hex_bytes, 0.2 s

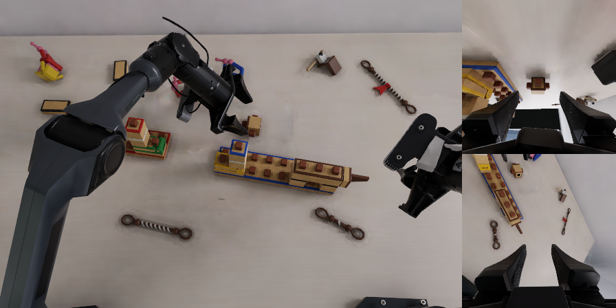R 296 503 260, -4 82 57, 55 -46 70, 47. L 28 646 443, 62 78 -8, 15 -2 99, 78. Camera 698, 0 88 47, 100 0 0

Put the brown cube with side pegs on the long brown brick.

8008008008008008008527F87E58A884C7F17F6351
